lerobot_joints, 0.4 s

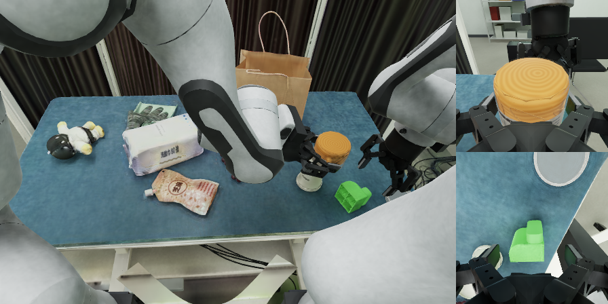R joints 6 -9 -39 -158 3 141 -11, 302 -413 103, -8 20 -98, -93 -37 0, 85. L joints -31 18 -19 -133 -133 138 116, 332 -288 167, 10 -93 -35, -99 -11 0, 82. Camera -132 -22 692, 67 -3 -75, -2 -100 2
{"right_j1.pos": 6.1, "right_j2.pos": -8.5, "right_j3.pos": -39.3, "right_j4.pos": -158.4, "right_j5.pos": 2.9, "right_j6.pos": 141.5, "right_j7.pos": -11.3, "right_grip.pos": 100, "left_j1.pos": -31.3, "left_j2.pos": 17.5, "left_j3.pos": -19.1, "left_j4.pos": -132.7, "left_j5.pos": -133.4, "left_j6.pos": 137.6, "left_j7.pos": 116.2, "left_grip.pos": 96}

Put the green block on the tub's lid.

{"right_j1.pos": 6.9, "right_j2.pos": -9.3, "right_j3.pos": -38.6, "right_j4.pos": -158.9, "right_j5.pos": 4.2, "right_j6.pos": 140.3, "right_j7.pos": -10.5, "right_grip.pos": 100, "left_j1.pos": -31.3, "left_j2.pos": 17.5, "left_j3.pos": -19.1, "left_j4.pos": -132.7, "left_j5.pos": -133.4, "left_j6.pos": 137.6, "left_j7.pos": 116.2, "left_grip.pos": 82}
